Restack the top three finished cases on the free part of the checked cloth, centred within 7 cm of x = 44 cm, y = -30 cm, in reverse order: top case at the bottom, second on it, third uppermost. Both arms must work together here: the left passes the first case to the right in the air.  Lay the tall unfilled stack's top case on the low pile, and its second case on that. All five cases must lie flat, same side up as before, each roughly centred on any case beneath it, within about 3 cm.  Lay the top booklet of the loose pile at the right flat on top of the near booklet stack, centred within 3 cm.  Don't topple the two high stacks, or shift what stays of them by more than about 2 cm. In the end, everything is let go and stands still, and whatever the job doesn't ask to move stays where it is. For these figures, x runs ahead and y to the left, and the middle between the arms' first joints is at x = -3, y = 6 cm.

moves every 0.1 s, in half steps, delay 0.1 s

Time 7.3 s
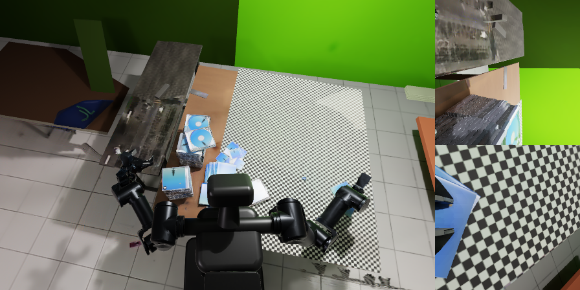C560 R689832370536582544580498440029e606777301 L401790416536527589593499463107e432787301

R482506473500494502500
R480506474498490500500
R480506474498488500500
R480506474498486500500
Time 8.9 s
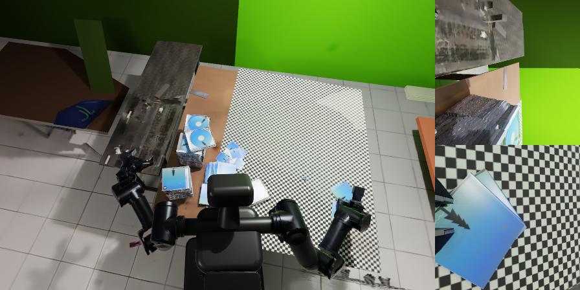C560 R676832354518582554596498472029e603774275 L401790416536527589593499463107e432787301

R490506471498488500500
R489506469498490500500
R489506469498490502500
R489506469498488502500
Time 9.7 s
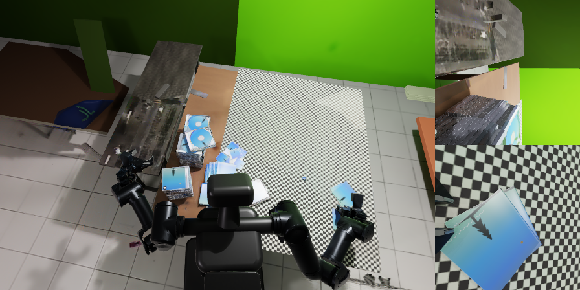C560 R673833345509582556599498487029e603769266 L401790416536527589593499463107e432787301

R498504480
R496504478500498500500
R496504480
R499504482
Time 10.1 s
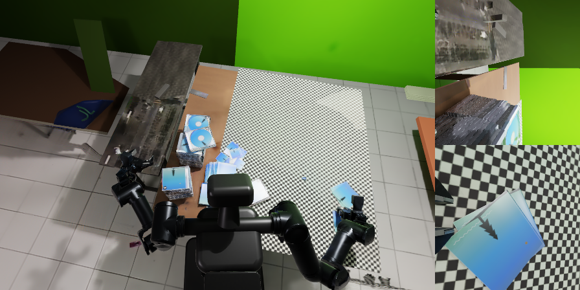C560 R673833343508582557599498489029e602769265 L401790416536527589593499463107e432787301

R499504482
R499504486
R499504490
R499504492
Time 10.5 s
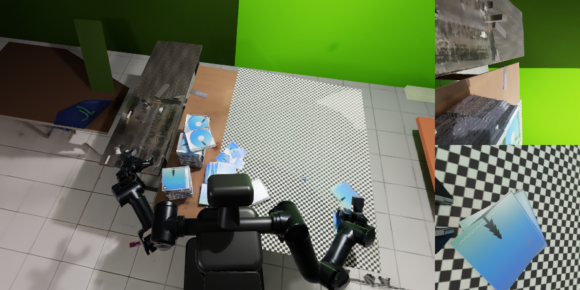C560 R673833342508582557599498489029e602769264 L401790416536527589593499463107e432787301

R499504492
R500504494
R498504494
R498504494
R500504496
R500504496
R500504496
R500504496
R500504496
R500504496
R500504496
R500504496
R499504492
R499504486
R498504476498504500500
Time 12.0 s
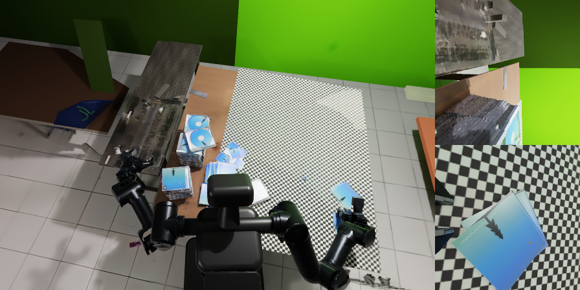C560 R673833341508582557599498489029e601768263 L401790416536527589593499463107e432787301

R497504468
R497504466498504500506
R497504464498504502506
R497504464498504502505
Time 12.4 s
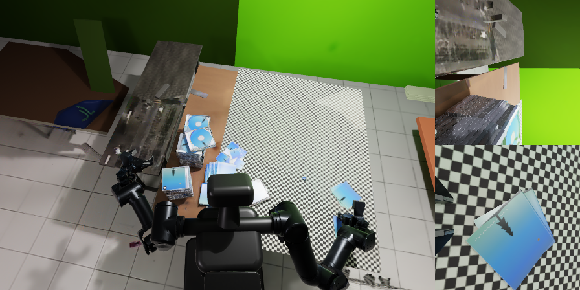C560 R672833335509582556599498486034e599768260 L401790416536527589593499463107e432787301

R495504466
R495504468500504500500
R495504466
R495504466498504500500e494482474
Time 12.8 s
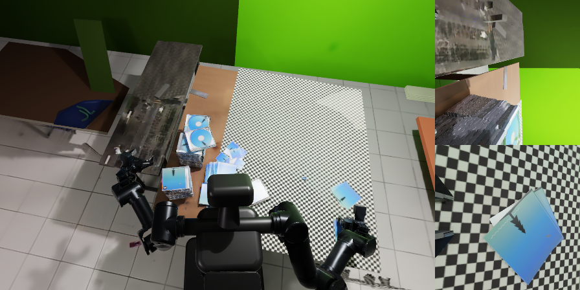C560 R672833330510582556599498485035e597767257 L401790416536527589593499463107e432787301

R495504466498504500500e496480474
R495504466496504500500
R495504468
R495504468
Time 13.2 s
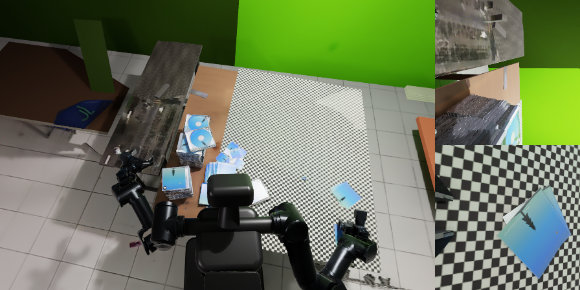C560 R671833325512582556598498482036e594764253 L401790416536527589593499463107e432787301

R495504468500504500500
R495504468
R494504470498504502500e496478478
R494504470e500474476
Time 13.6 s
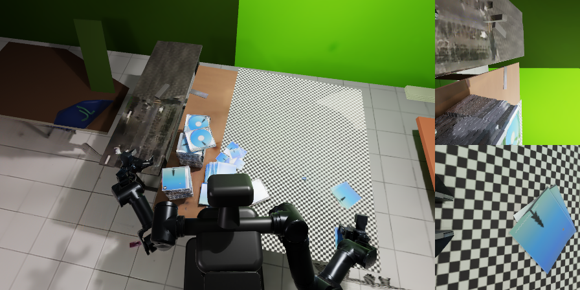C560 R670833320513582556598498480036e592763251 L401790416536527589593499463107e432787301

R493504468496502500500
R494504470
R494504470500504500500
R494504470
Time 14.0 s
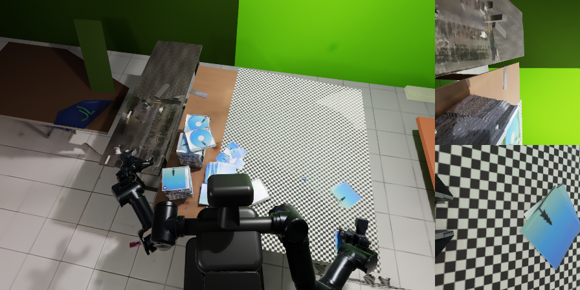C560 R669833315514582556598498478036e591760247 L401790416536527589593499463107e432787301

R494504470498504502500e498476480
R494504470e502470478
R493504468496502500500
R494504470
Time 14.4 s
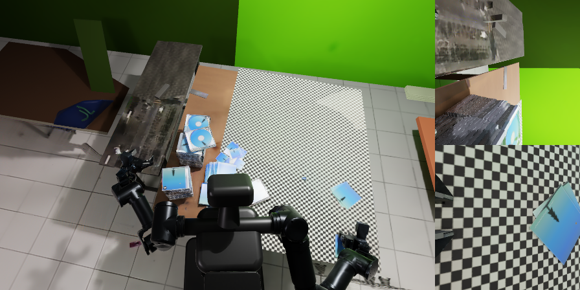C560 R668833310515582555597499476036e590757244 L401790416536527589593499463107e432787301

R494504472500504500500
R494504470e499476482
R494504470498504502500e502470480
R493504466
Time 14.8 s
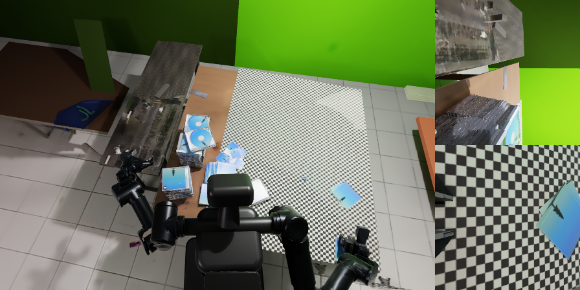C560 R667833305516582555596499474036e588754241 L401790416536527589593499463107e432787301

R494504472498502500500
R492504473498504500500
R492504471e499472484
R492504471498504500500e505466482
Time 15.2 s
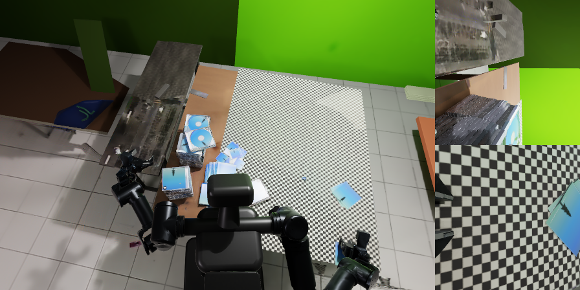C560 R666833301517582555596499472036e587751239 L401790416536527589593499463107e432787301

R491504469
R492496479
R495490484
R497470490502504504500e507460483
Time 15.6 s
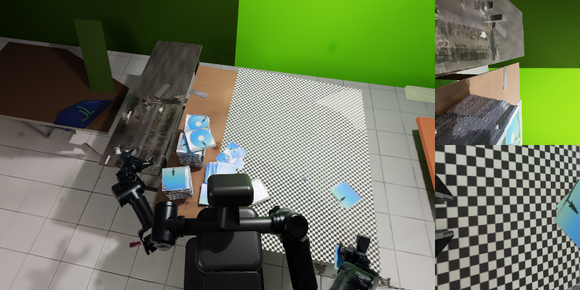C560 R665833296518583553596499471036e587746236 L401790416536527589593499463107e432787301

R500452494506506504500e508450479
R498460476507510509500
R497474464513518517500
R496484454518524519500
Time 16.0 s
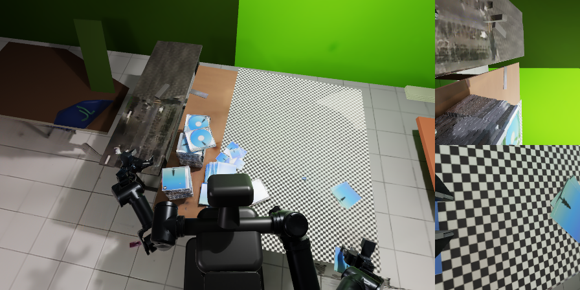C560 R663827291515581556593508464036e586740233 L401790416536527589593499463107e432787301

R496486454518526519500e491482491
R496490454518526521500e499478492
R496492448516524521500
R496490452518524521505
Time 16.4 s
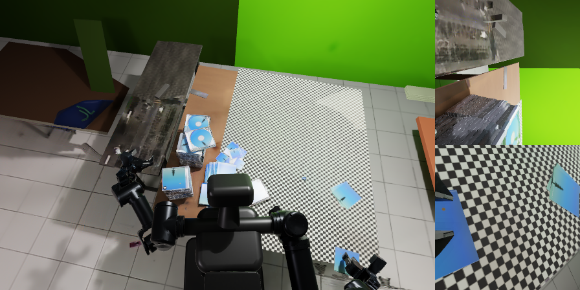C560 R662825281514576563582527449036e584737231 L401790416536527589593499463107e432787301

R496490452518526521505
R498490454520526521505e506484498
R499490456520526521500e512482497
R496492448514524523500
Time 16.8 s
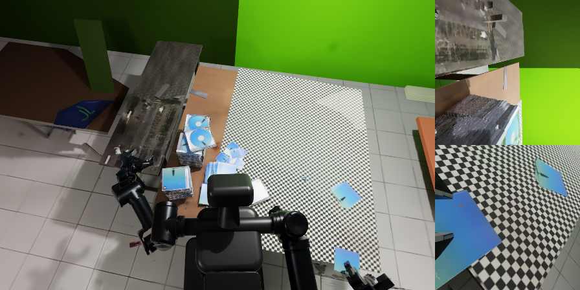C560 R660824269515568571562550439041e583736231 L401790416536527589593499463107e432787301

R496492452516524523500
R499490456518524521500
R501492458520526521500
R504498472520526521500e523500506
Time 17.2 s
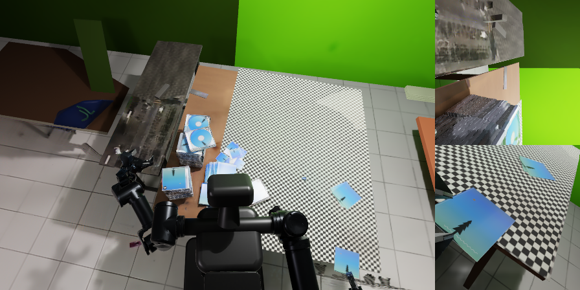C560 R657822259517563576542565436041e584735231 L401790416536527589593499463107e432787301

R505506482518526521500e529502510
R504518496516522521500
R506524506518524521500
R510526519520524521500
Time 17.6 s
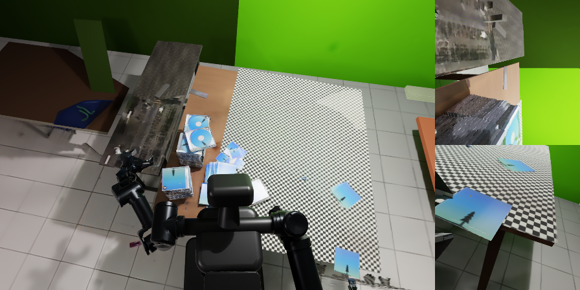C560 R657824254523557579518577439041e588737233 L401790416536527589593499463107e432787301

R509526517520524522500
R512526519520524521500
R512526519520526521500
R512522525515518515500
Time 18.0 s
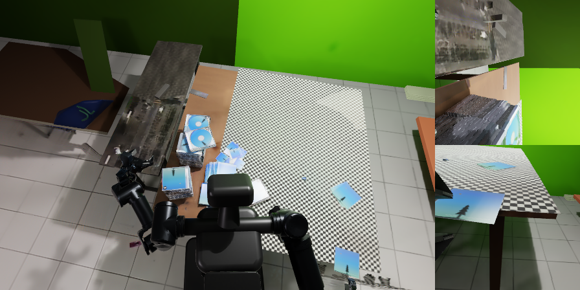C560 R658830255530550581490586450041e593744238 L401790416536527589593499463107e432787301

R514518529511510507500
R516512529508506503500
R512510523506504504500
R512506523
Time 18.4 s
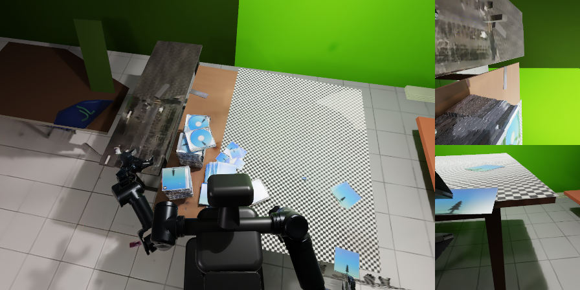C560 R659833258532548582483588455041e596748241 L401790416536527589593499463107e432787301

R514504523
R514504523
R512504523
R512502519
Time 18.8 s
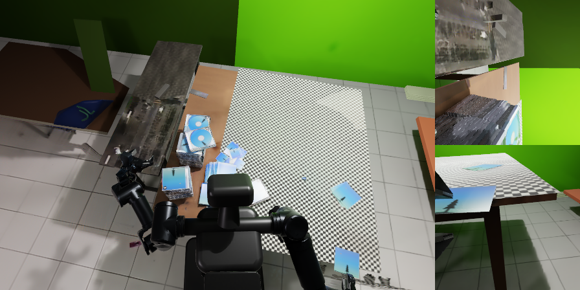C560 R660835261532548582482588456041e597750242 L401790416536527589593499463107e432787301

R509498515
R509496511e504492498
R509496511
R504498506
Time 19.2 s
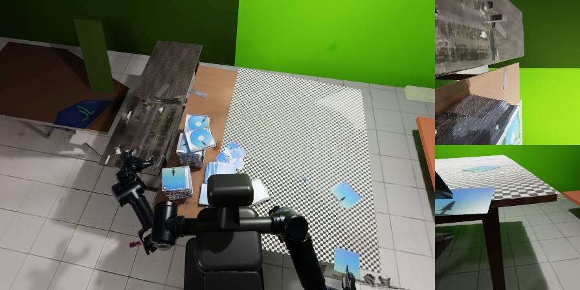C560 R660835262533547582482588457041e598750243 L401790416536527589593499463107e432787301

R507496507
R505498508
R502500506
R502500504
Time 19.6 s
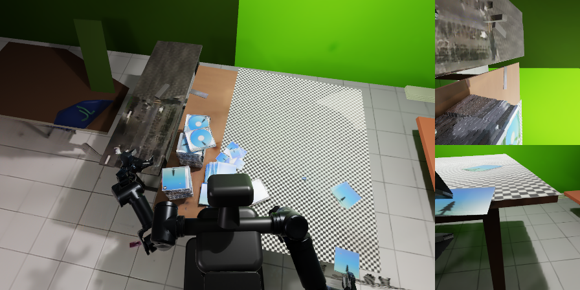C560 R661835262532547582483588456041e598749243 L401790416536527589593499463107e432787301

hold
hold
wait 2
R503500508
R503500516500502500500
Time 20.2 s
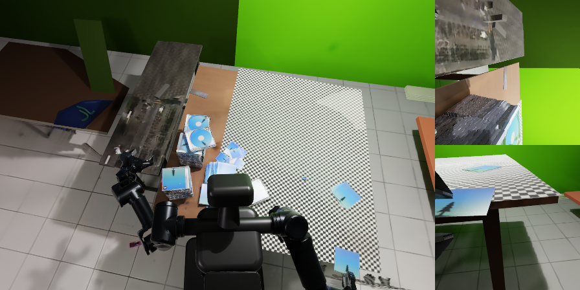C560 R661835263532547582483588456041e598749243 L401790416536527589593499463107e432787301

R504496528
R503494532500504500500
R502480524500502500489
R499468512502502500489
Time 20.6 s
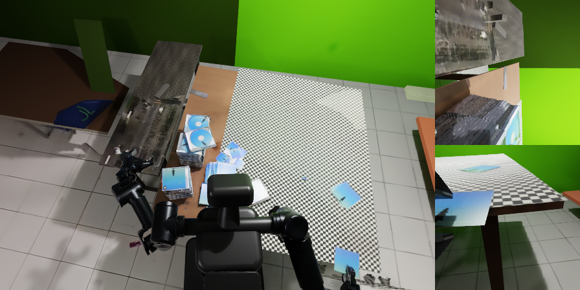C560 R662834270533547582482588456039e594749240 L401790416536527589593499463107e432787301

R500460500500502500474
R498458496500500500480
R494448502500500500481
R493444513498500500490e469456468
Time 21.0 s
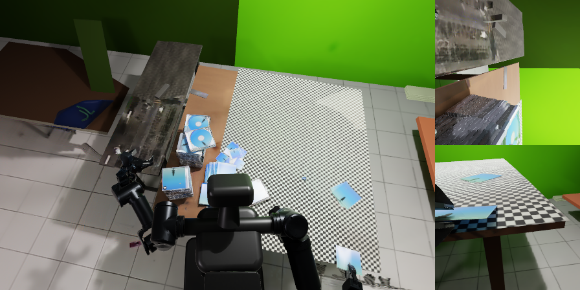C560 R662827271534547582482588457013e590745237 L401790416536527589593499463107e432787301

R486434531500500498490e459450465
R477430542
R479442536
R488454525
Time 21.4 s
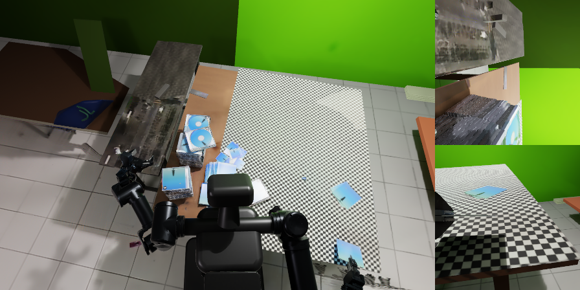C560 R660814279534547582482588457001e583738231 L401790416536527589593499463107e432787301

R495478510e493474491
R498492500e504480494
R496502494
hold
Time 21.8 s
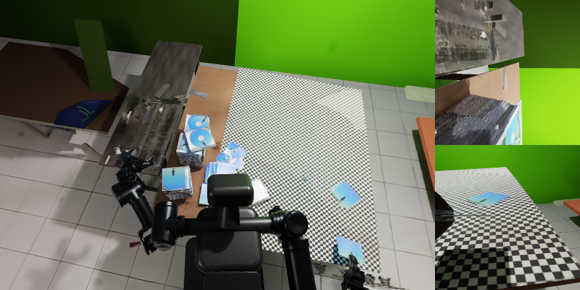C560 R659810281534546582482589457001e580734229 L401790416536527589593499463107e432787301

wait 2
R488496505500496500500 L510492499500504500490
R479494512500494502500 L518484499498508502490
R457492519502488502500 L538472497498516504470e465490485
R442488525502484502500e497458490 L554466496496522504475e457486483
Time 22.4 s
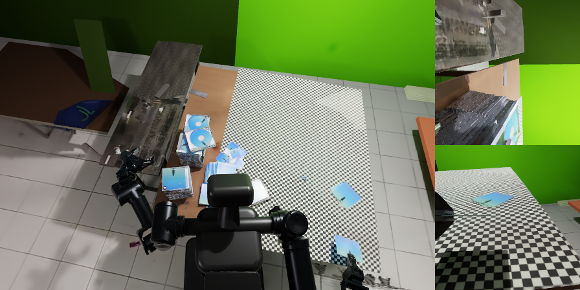C560 R656809283531546583484589457001e580732229 L403788416540528587591499459095e430787301

R434490529502482502500e501448490 L564474493494524506461
R430496528500480504500 L570474494496524504474
R432498529502480504500 L572480494496524504461
R434496529502482502500 L570480496496524504473e472488498
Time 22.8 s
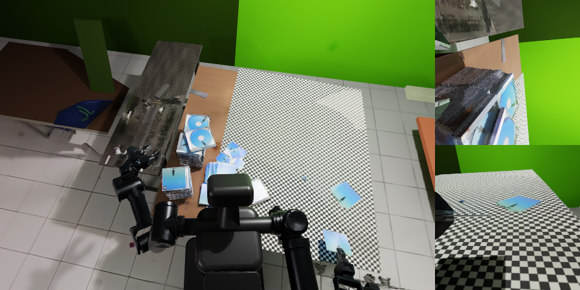C560 R643807290519545587488590457001e579726227 L416782415553532579583500445050e424784299

R434496529502482502500e508462495 L572482496496524504464e470488502
R432496531504482502500e518456497 L572488494496524506477
R428502530500480504500 L576488496496524504477
R430502530502480504500 L574486498498524504487
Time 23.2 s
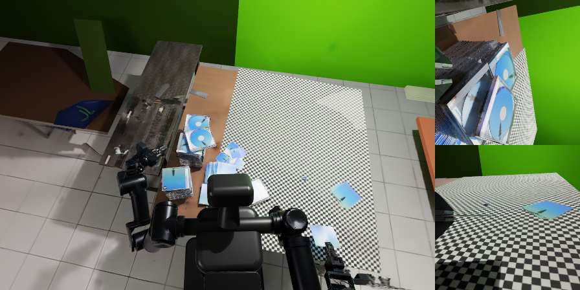C560 R628807297505543590493590458001e580720227 L432779414565536567572500430004e419782301

R434500531504480502500e516478501 L574488498498524504500
R434500531504482502500e522472502 L574492498496524502500
R430504530500480504500 L554494500498518502500
R430504532502480504500 L534496503500512502500
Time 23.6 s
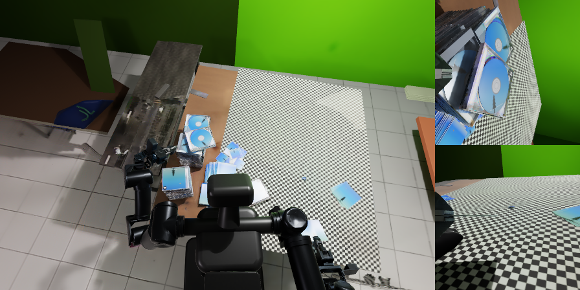C560 R615807304492540591498591460001e582717227 L446778413574539555560500420000e417781305

R432502533504482502500 L524500502500510502500
R435500535504482502500e533482507 L524502502498508502500
R435502535504482502500e545478512 L522502502498508502500
R428504530502478504500 L524502502498508502500
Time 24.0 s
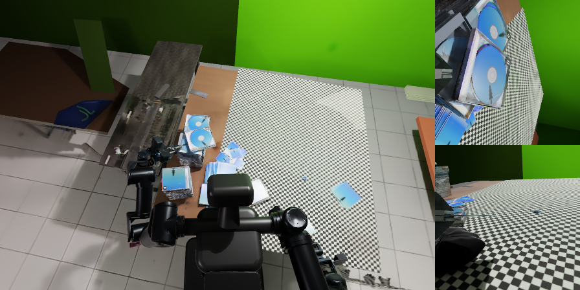C560 R604807310482538591502592462001e585716228 L450778414576540551556500417000e417781307

R430504530502480504500 L520502502500506500500
R435502535504482502500 L516502503500506500500
R433502537506482502500e537506513 L514504503
R433502537504480502500e543508517 L516504503498506502500
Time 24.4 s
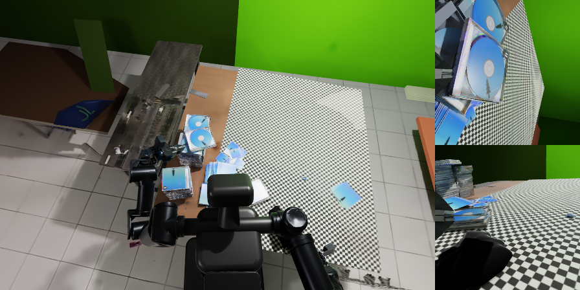C560 R590808316469536588506593464001e589717229 L454778414578540548552500415000e417780309

R428504532502478504500 L510502501
R432504533504480504500
R433502537506480504500
R433502537506482502500
